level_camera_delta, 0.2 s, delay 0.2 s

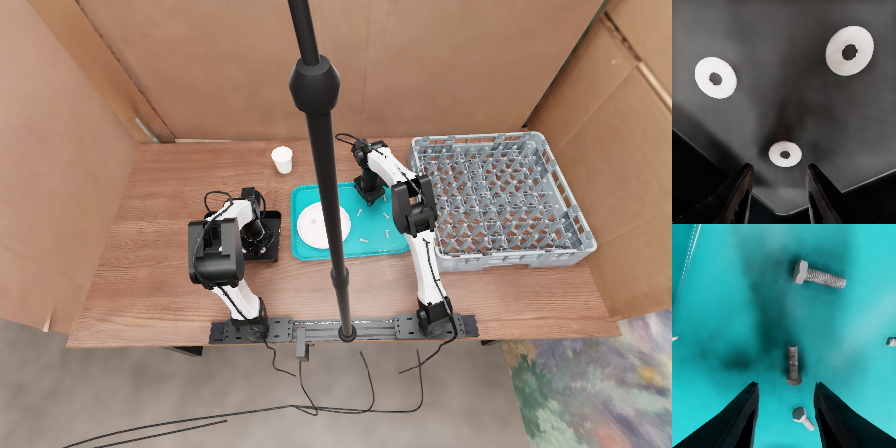R 97 956 629, 0 100 -2, 54 -2 -84, 33. L -263 963 443, 0 100 -3, 60 2 80, 31. Camera 989, -1 87 49, 100 2 0

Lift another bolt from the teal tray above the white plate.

R501504493500494500501 L498501503503500499501
